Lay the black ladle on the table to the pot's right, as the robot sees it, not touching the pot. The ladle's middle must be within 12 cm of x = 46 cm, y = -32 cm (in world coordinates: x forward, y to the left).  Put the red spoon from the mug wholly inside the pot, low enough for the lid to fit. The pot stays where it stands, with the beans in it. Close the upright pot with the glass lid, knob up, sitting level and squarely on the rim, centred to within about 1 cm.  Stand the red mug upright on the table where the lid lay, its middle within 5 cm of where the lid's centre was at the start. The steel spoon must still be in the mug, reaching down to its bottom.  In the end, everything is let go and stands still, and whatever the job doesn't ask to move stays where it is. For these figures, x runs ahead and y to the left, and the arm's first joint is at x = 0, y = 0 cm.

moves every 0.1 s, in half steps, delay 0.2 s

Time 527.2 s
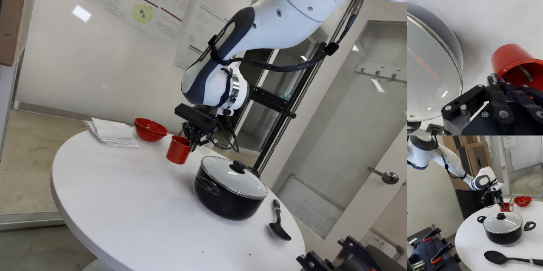C515 R518569434507597524408497540005e549441329

R462488421499506501495
R471488441499506501495
R468486438500508503495
R465486435501508501495
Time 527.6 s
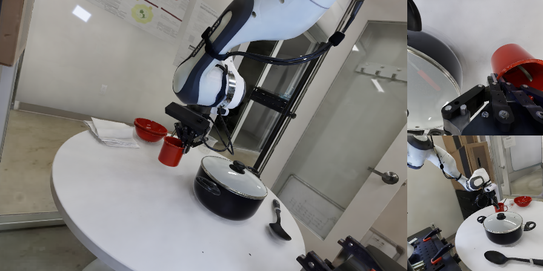C515 R511569422508597524408497540005e546438321

R461486426501508501495
R468488441501506501495
R467498440501506501495
R469508442500506503495
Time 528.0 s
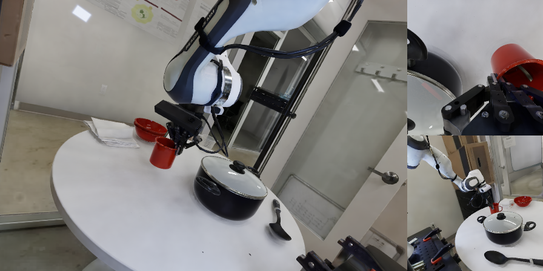C515 R506569412508597524408497540005e544436315

R469514442500506503495
R475512457500506503495
R478524471500506503495
R484532485500506503495
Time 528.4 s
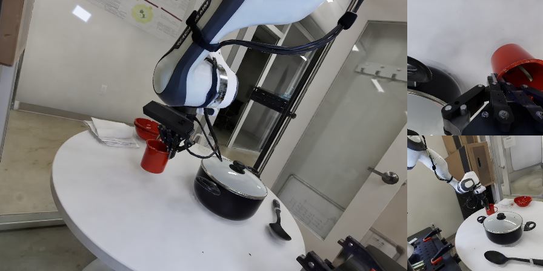C515 R502570403508597524408498540005e542436309

R487538496500506503495
R489540500501506501495
R486538503503506503495
R483530506501506504495
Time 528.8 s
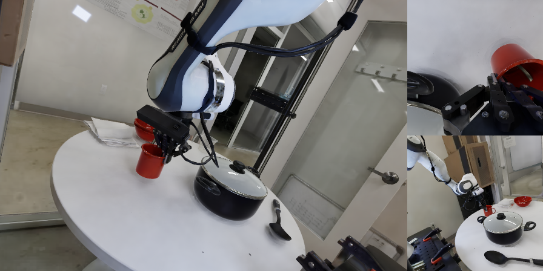C515 R501573399508597523408498540005e542437307

R480528509501506504495
R479526510501506504495
R479528510501506504495
R479530510500506506495
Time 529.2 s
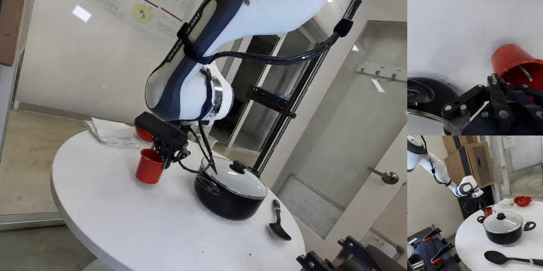C515 R502577398509597524408498540005e541439307

R479526510499506504495
R479520510499506504495
R478514512499506504495
R479512510499506504495
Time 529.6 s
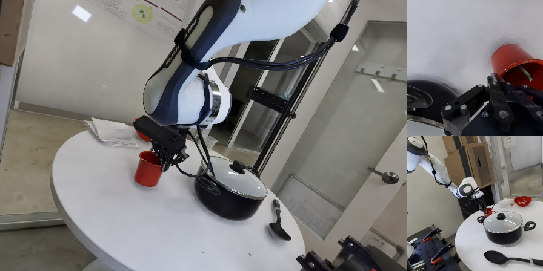C515 R502579398509597524409498540005e540441308

R479512510499506504495
R480512509499506504495
R485512507
R492508506
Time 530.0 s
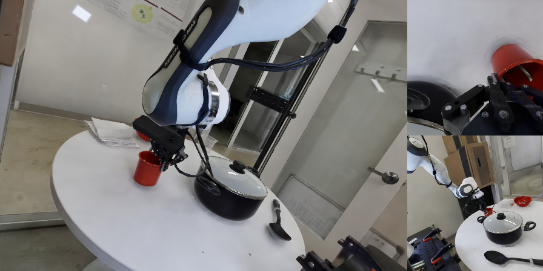C515 R500580399508597524409497541005e540442308

R496506501
R499502499
hold
R504500496
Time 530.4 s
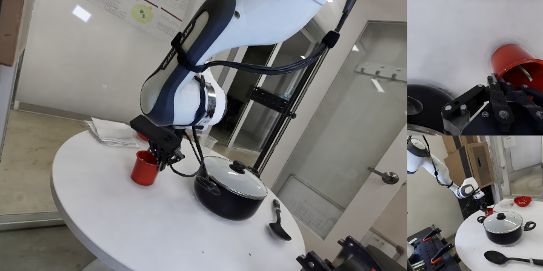C515 R499581400507597524410496543005e540443310

R504500496
R504500496
R504500496
R504500496
R504500496
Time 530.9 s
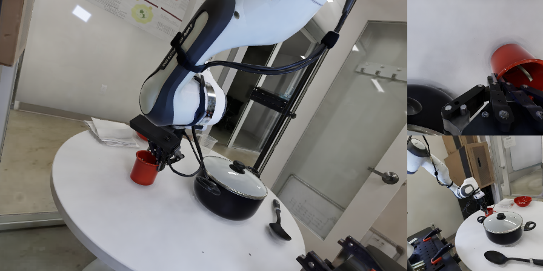C515 R498581400507597524410496543005e540443310

R504500496
R504500496499500499531
R504500496499500499531
R503500497500500500530
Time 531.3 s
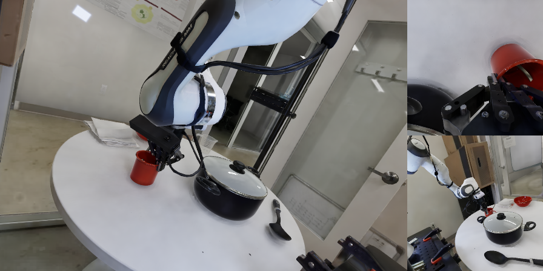C515 R498581400507597524410496543006e540443310

R499496501501500501520
R499496501503500500512
R499496501
R499496501
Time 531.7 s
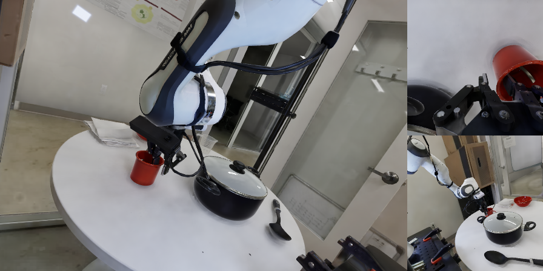C515 R499581399508597523410497543033e540443310

R500496503
R500496503
R501496504
R501496504
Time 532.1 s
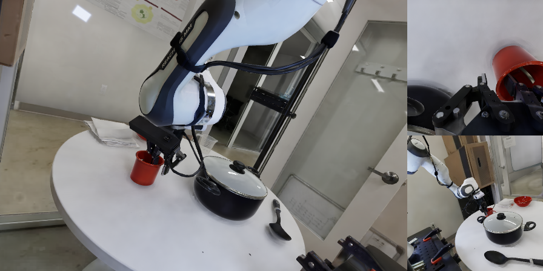C515 R499581399508597523410497543036e540443310

R501496504
R503498503
R501486499
R500476494
R500446486
R498420476
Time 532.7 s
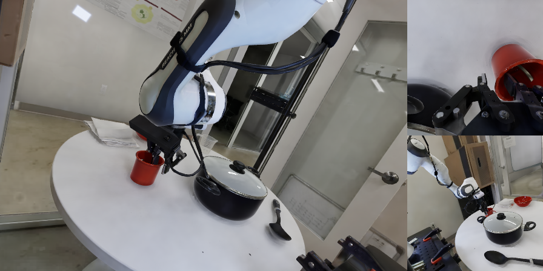C515 R499580400508597524410497543036e540443309

R504390470
R511370463493500502500
R518374462492502500500
R524386461490502502500
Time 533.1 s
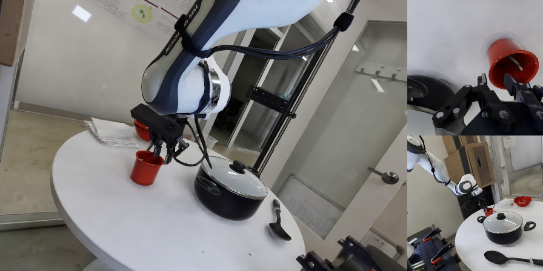C515 R497570400508596528409495542036e541437305

R522426466490502502500
R518460470492502500500
R514484477493500499500
R510496484493500499500
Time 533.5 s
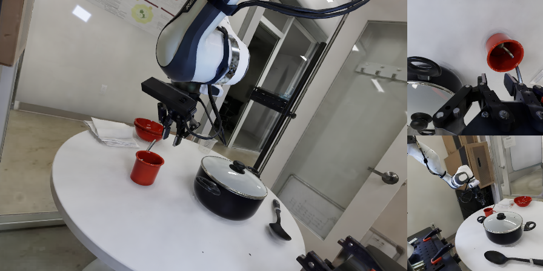C515 R499555397507596527410494543036e545426300

R505498486493500499500
R503496489
R498494490
R497494494
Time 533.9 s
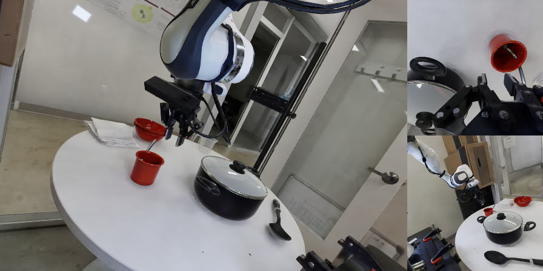C515 R500555396508596526410496543036e546424300

R497494497
hold
hold
hold
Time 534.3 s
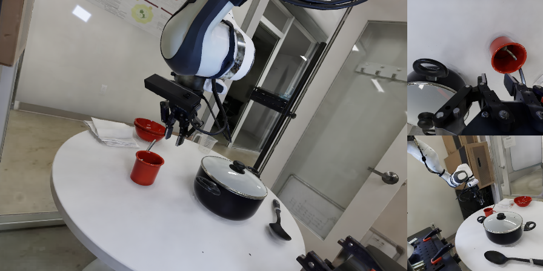C515 R500554395508597524410496543036e547423300

R501504501
hold
hold
hold
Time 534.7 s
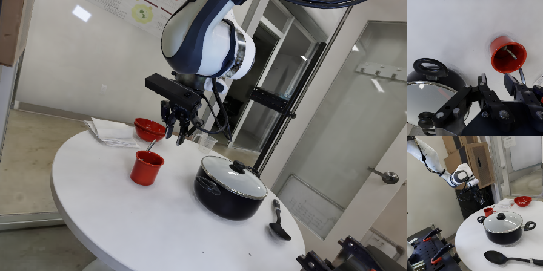C515 R500553395508597524410497544036e547422300

hold
hold
hold
hold
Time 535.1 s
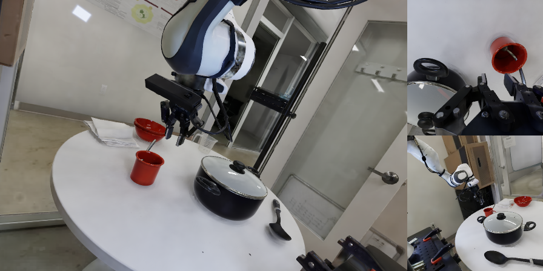C515 R500554395508597523410497543036e547422300

hold
hold
hold
hold
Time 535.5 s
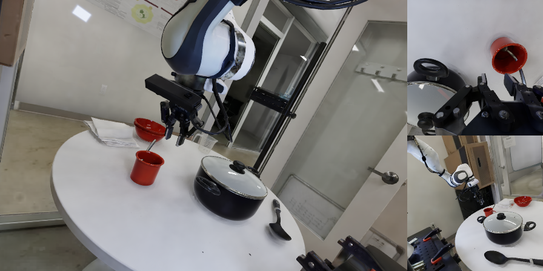C515 R500554394508597523410497543036e547422300

hold
hold
hold
hold
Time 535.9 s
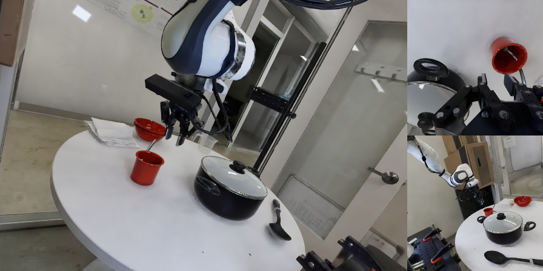C515 R500554394508597523410497543036e547422300

hold
hold
hold
hold
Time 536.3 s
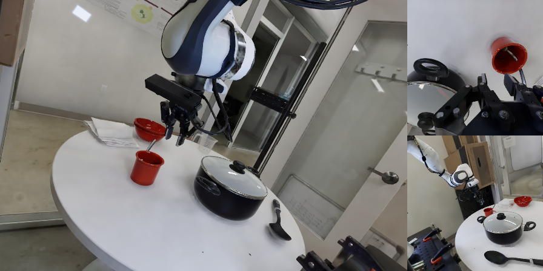C515 R500554394508597523410497543036e547422300

done
